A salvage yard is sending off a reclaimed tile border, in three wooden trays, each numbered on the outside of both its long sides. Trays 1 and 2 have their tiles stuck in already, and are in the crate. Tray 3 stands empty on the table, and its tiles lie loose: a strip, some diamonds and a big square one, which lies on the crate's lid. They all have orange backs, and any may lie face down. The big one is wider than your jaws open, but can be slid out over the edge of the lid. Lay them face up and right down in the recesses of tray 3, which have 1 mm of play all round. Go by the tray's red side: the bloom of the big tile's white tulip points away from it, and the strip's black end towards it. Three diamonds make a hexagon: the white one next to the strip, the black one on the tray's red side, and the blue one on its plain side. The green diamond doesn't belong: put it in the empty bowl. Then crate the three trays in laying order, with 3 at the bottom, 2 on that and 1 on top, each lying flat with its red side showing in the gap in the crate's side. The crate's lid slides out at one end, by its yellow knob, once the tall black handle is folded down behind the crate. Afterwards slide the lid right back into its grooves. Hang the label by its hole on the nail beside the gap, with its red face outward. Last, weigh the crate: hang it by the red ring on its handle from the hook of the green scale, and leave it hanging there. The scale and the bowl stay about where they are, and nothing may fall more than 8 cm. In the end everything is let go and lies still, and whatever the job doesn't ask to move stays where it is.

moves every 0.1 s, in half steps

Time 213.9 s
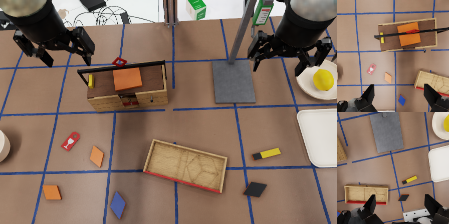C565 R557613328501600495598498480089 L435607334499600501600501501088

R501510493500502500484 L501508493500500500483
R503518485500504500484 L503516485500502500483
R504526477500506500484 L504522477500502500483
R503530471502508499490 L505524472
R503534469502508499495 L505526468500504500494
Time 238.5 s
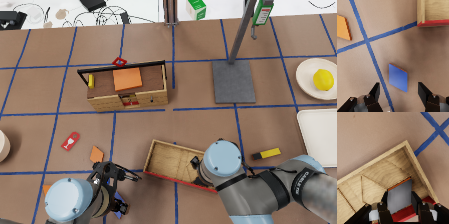C565 R522697279500600500570500429045 L447687259500600500595500469071

hold
hold
hold
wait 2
R500500500500500500514 L502512499
R500500500500500500507 L501524497
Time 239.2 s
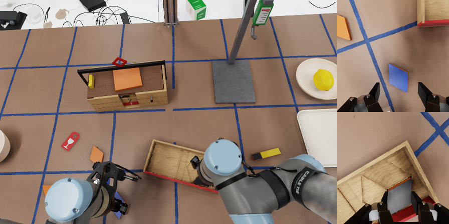C565 R522697279500600499570500429045 L447687259500600500595500469071

R500500500500500500507 L501536497
R500500500502500499507 L501544497
R500500500502500499506 L501538497
R499488498 L501536497
R499476498 L501534497
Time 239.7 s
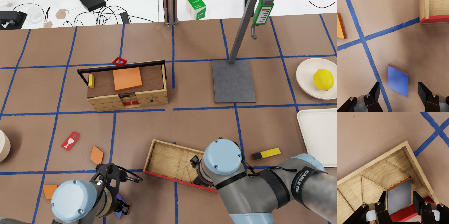C565 R523697279500600499570499429052 L447692259500600500595500469071

R497464499 L501532497
R498464501 L501526497
R501460502 L501522497
R504458503 L500518500
R506456503500502500500 L500514500
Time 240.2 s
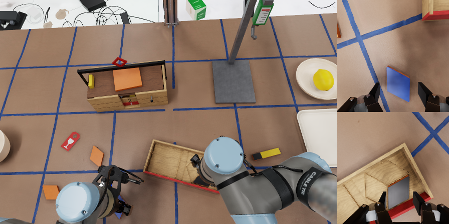C565 R522692279500600500570499429052 L447696258500600500595500469071

R509452504 L500512500
R511452503 L500512500
R511454503500504500500 L500510500
R520464507500506500500 L500508500
R526474511500508500500 L500506500
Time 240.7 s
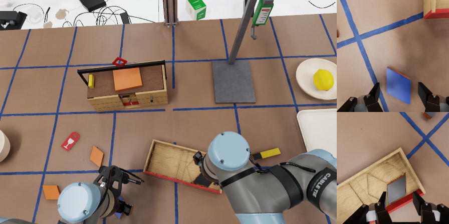C565 R524686279501600499569499428052 L447698258500600500595500469071

R535482515501510502500 L500504500
R541488516501512502500
R544490517501512502500
R545494516500512500500
R547494515500512500500
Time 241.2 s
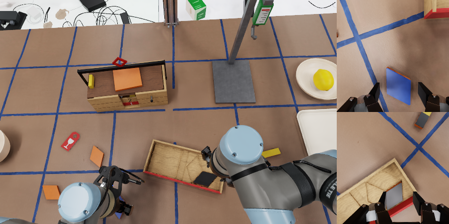C565 R530683282500600500565500424052 L447698258500600500595500469071

R536496512500510500500
R538496511500510500500 L500502500498500501460
R538496511500510500500 L500500500498500501460
R542496514500512500500 L500500500498500501460
R544498515500512500500
